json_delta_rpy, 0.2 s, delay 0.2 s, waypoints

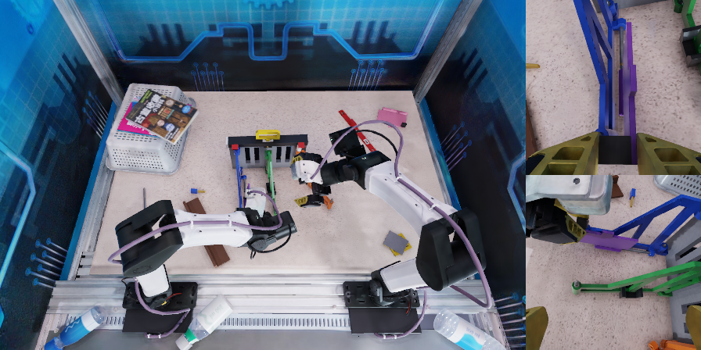R 269 -75 177, 9 77 -63, 96 10 26, 89. L 224 66 81, 70 19 -69, 4 -97 -23, 22. Camera -151 12 970, 49 1 -87, 0 -100 -1

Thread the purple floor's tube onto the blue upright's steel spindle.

{"right": {"position": {"x": -1.0, "y": -0.8, "z": 0.1}, "rotation": {"roll": -0.2, "pitch": 0.2, "yaw": 0.0}}, "left": {"position": {"x": 9.0, "y": 1.6, "z": 0.8}, "rotation": {"roll": -0.2, "pitch": -0.4, "yaw": 1.5}, "grip": 0.09}}
